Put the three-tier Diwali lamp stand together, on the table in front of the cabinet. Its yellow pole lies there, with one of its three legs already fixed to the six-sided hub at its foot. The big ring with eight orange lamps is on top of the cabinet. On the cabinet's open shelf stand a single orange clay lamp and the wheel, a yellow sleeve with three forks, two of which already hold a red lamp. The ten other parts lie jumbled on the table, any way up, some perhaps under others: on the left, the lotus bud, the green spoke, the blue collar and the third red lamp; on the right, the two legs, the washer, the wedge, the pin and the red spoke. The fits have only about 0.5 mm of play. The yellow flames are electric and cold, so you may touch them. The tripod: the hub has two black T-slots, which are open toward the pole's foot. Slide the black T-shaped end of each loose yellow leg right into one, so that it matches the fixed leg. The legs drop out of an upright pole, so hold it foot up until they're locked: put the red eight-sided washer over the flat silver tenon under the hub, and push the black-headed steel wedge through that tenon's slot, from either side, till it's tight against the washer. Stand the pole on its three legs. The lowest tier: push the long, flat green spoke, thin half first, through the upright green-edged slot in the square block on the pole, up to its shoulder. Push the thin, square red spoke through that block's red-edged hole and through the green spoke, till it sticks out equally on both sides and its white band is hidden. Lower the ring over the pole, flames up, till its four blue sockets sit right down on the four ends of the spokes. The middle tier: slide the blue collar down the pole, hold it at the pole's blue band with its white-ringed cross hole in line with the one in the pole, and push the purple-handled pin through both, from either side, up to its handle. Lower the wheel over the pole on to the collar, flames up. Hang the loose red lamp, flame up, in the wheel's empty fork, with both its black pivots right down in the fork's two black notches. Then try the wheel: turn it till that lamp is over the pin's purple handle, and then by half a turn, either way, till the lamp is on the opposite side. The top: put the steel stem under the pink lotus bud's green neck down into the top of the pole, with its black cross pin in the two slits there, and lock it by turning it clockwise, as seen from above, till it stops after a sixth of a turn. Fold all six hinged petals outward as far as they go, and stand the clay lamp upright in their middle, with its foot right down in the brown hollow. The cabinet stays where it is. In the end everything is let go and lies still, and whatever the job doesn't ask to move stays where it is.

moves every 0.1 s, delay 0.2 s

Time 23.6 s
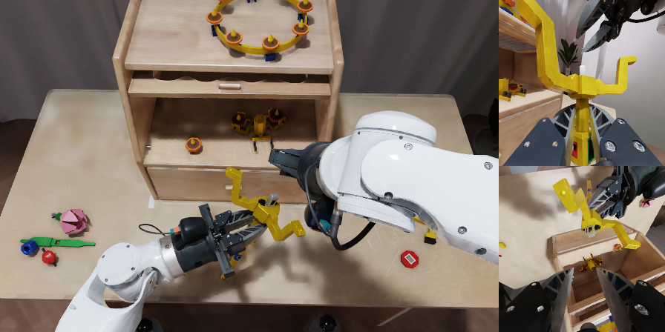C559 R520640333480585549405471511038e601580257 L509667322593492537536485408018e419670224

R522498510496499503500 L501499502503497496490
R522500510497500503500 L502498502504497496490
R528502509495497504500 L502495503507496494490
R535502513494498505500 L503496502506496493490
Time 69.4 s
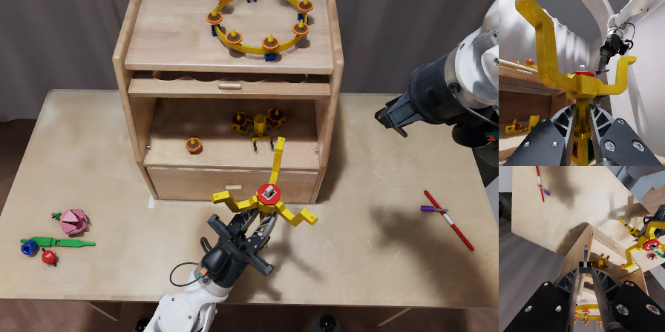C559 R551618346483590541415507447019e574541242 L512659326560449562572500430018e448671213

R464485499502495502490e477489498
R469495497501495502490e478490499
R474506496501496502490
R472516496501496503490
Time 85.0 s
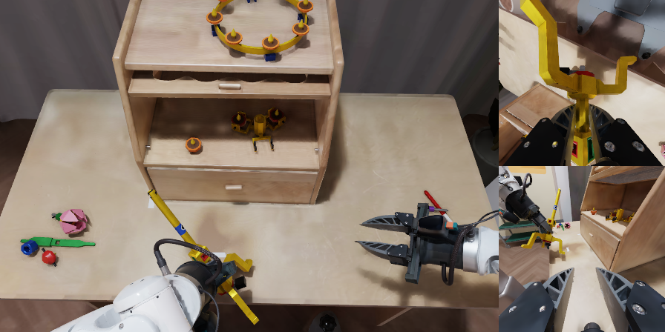C559 R551678319414542530533500595035e606588248 L482689308517583554411536472018e400657247

L491503517508500508490e498490515
L498503504
L498499504
L498499503
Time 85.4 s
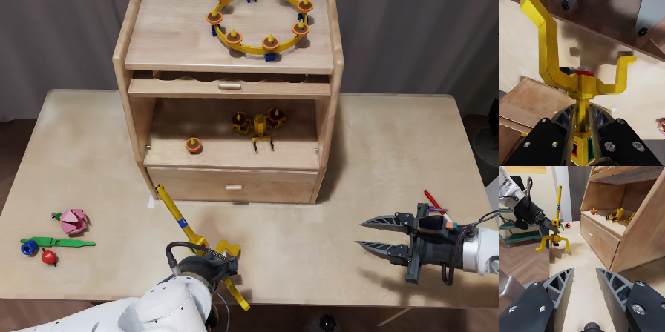C559 R551678319414542530533500595035e607588248 L479691313506577563407527476018e400653255

L498499503
L499499503
L499499502
hold
hold
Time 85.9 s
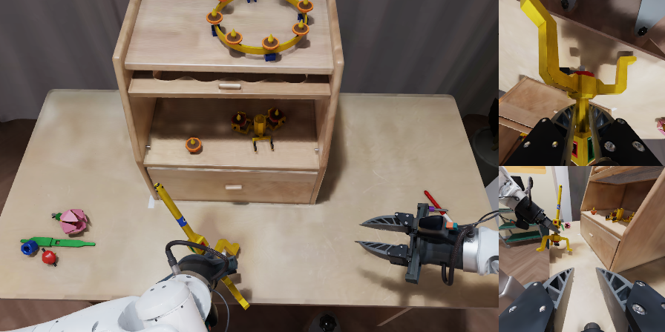C559 R551678319414542530533500595035e607588248 L479691314505577564407527475018e400653255

L499499503502499502490
L498500506504499503490
L500501502501498504490
L500502501501498506490e564562411
R500500499 L499501504502497508490e572565407
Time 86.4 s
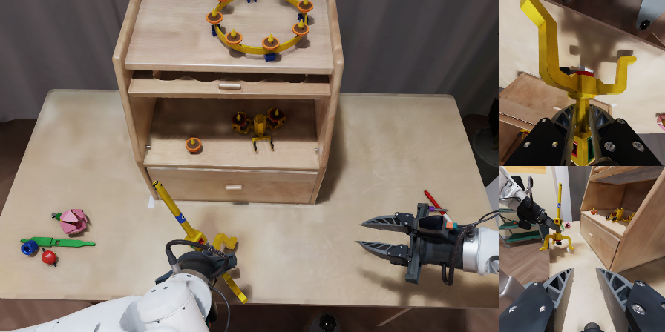C559 R551678319414542530533500595035e607588248 L478690316503574567407526475018e402655252

L487510501499491508490e560542428
L486512502499492507490
L497501511506496509490
L496501516510495513490
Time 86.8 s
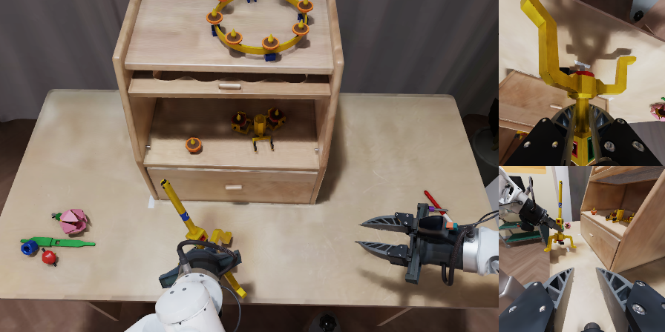C559 R551678319414542529532500595035e607588247 L477690319493571570405517472018e420670232

L500502509506498508490e517504493
L501503508505498507490e519504489
L498503510507496509490
L500503508505497507490
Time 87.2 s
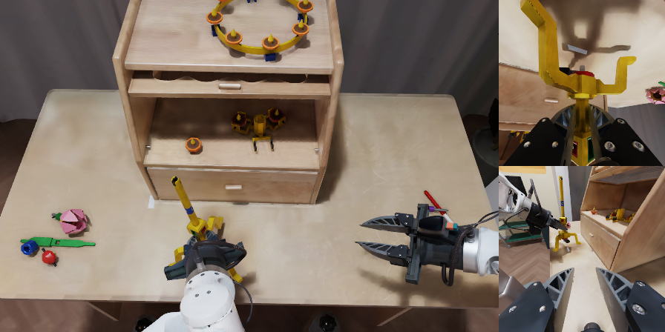C559 R551678319414542529532500595035e607588247 L476689325479560577405508469018e427672231

L502505504503498504490e514502491
L501506502503499503490e516503484
L500511500500499502490
L499508501500499502490
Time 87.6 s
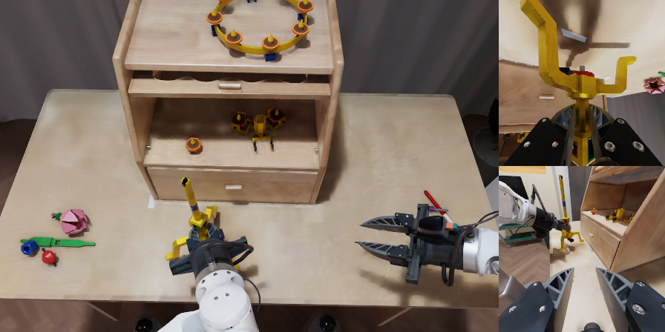C559 R551678319414542529532500595035e607588247 L475690328471552581406502465018e432672230

L501506500
L501507499e510501487
L501506499e510501487
L500506497
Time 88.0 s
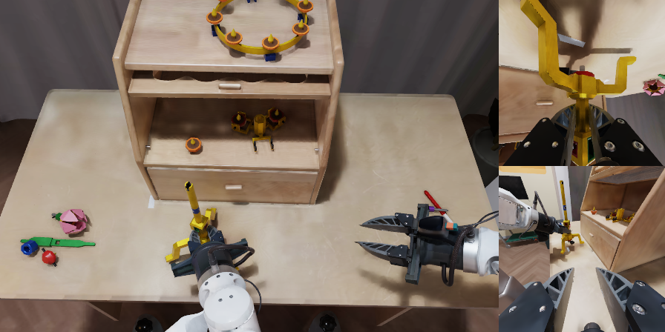C559 R551678319414542530533500595035e607588247 L475693329470550581407501465018e434673227

hold
L501501499
L501501499
L501500499
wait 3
L500501499
L500502499
L500503499
L500505500
L500506500
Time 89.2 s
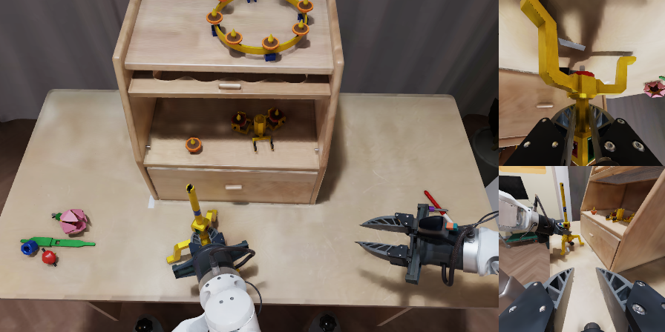C559 R551678319414542530533500595035e607588247 L475694328470551581407501464018e436673225

L500506499
L500505499
L500504500
L500502500
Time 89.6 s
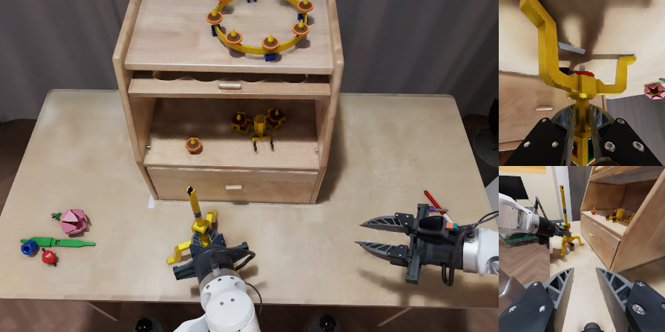C559 R551678319414542530533500595035e607588247 L475696328469551581407501464018e436673224

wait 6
L500500500
hold
hold
hold
L500500500500500500527
L500500500500500500527
L500500500500500500520
hold
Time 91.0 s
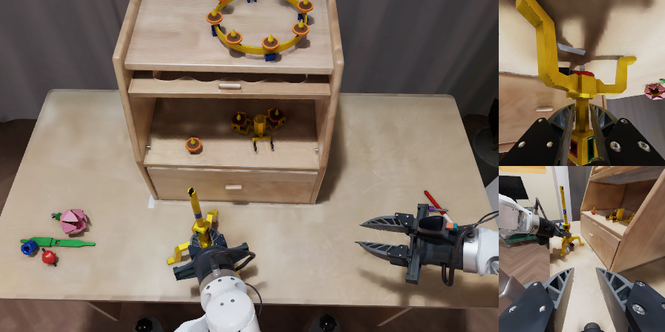C559 R551678319414542530533500595035e607588247 L475697328469551581407500464032e436673224

hold
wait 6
L500500498499502500500
L501499497498504499500
L502499493495509498500
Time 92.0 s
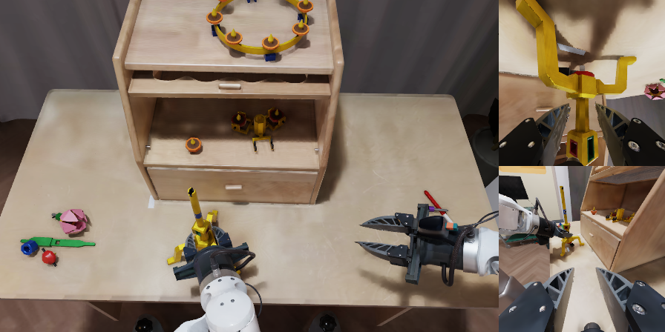C559 R551678319414542530533500595035e607588247 L475697328470551581406500465043e435673224

L502499490493512498500
L499497488493513498500e482496484
L499497487492515498500e481495484
L496497486492515499500
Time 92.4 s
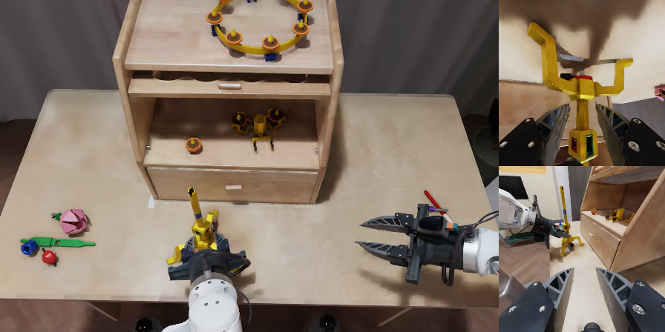C559 R551678319414542530533500595035e607588247 L477697325483558580402500480043e429672222

L495496488492514499500
L492497489492512499500
L489496490492510499500
L479498492492501496540
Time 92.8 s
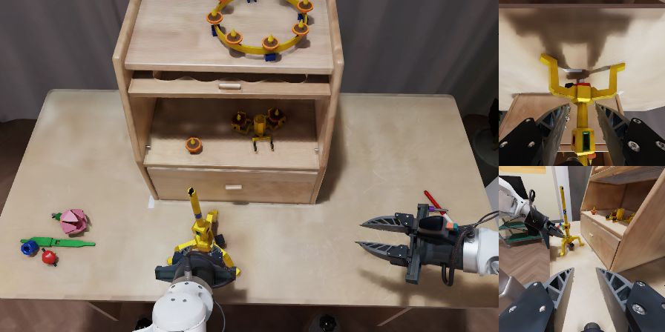C559 R551678319414542530533500595035e607588247 L476697319502568573400500502043e420670217

L470498496492492494540e486494497
L464500497491488494529e488495499
L462498501493486494510
L476499500496490496500
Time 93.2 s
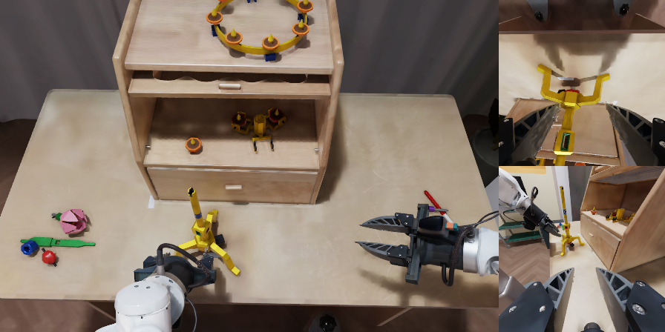C559 R551678319414542530533500595035e607588247 L467697315507578563400508500081e415668215

L477500500495491496500
L470501499492488493500e491497503
L476500501495490496500e484494507
L474498503496491497500
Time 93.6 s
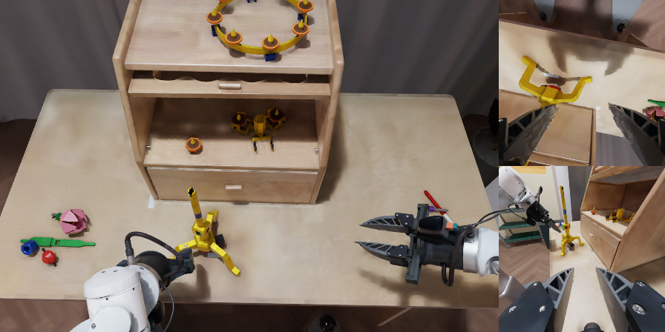C559 R551678319414542530533500595035e607588247 L456697315504583556403516484087e415667214

L469500500493488494500
L474500502495490497500
L475501502495490496500e478491511
L469500503492488493500e469487515
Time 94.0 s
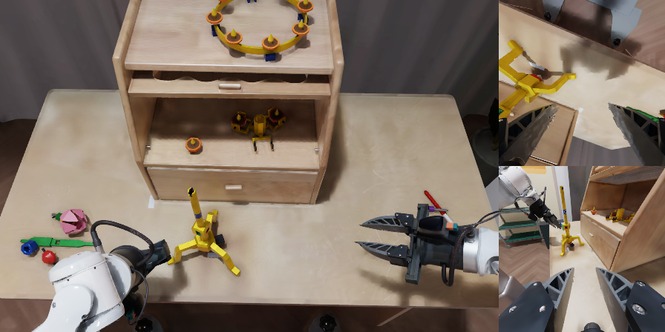C559 R551678319414542530533500595035e607588247 L445697315502587549407520468087e411666216

L471499505495491498500
L474499505495490497500
L469500504492488494500e470481514
L471499506495491497500
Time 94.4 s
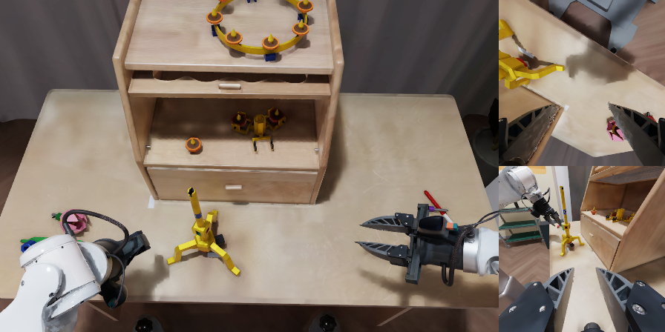C559 R551678319414542530533500595035e607588247 L435697315504592540416524452087e402662221

L472499506495491497500
L470500506493488494500e476479512
L472499507495490497500e476479510
L473499507494490497500
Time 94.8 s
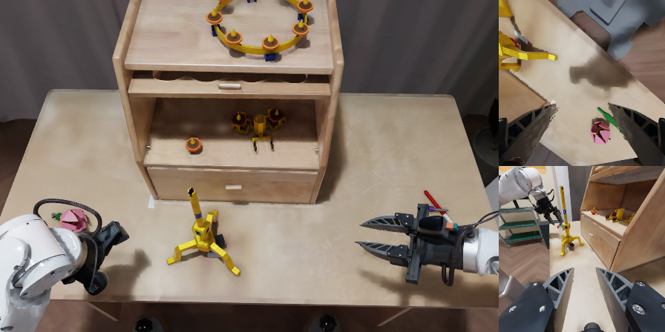C559 R551678319414542530533500595035e607588247 L425697317505594532425525439087e394656225

L470500507492488494500
L474499507495491496500e484481509
L473500507495490496500e484480510
L469500508492488494500
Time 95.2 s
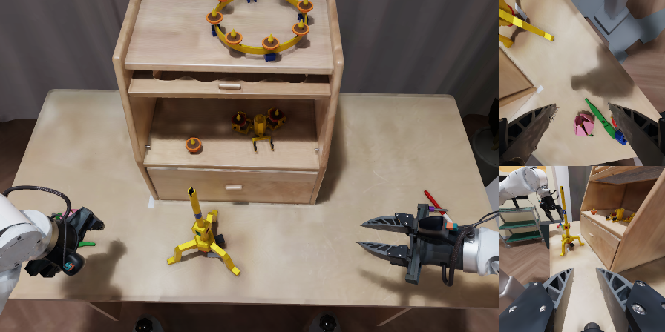C559 R551678319414542530533500595035e607588247 L414696320508597525436524427087e387650230

L475500507494491497500
L476500508495490496500e489482512
L471500509492488493500e488479516
L472499507494491497500
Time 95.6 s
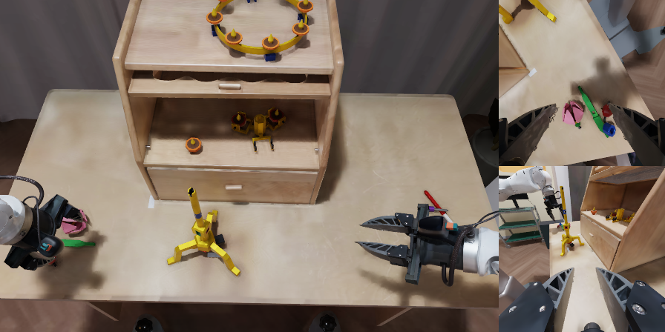C559 R551678319414542530533500595035e607588247 L404696323512598518449521417087e383644234

L476501507494491496500
L472501509492488494500e494481520
L476500507494490497500e492480514
L475501507494490496500
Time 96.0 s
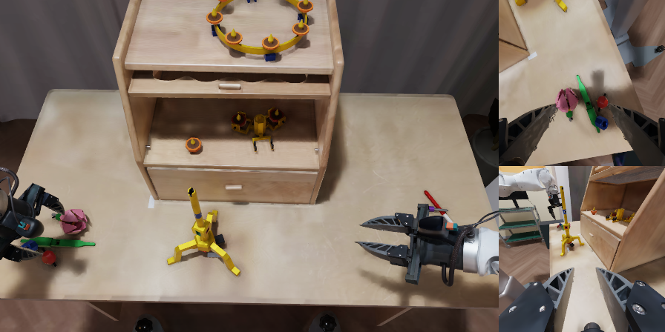C559 R551678319414542530533500595035e607588247 L394696326519598510464517408087e380638241

L475501508493489494500
L477500507494491496500e499484518
L481501505494493497500
L482501505495493497500
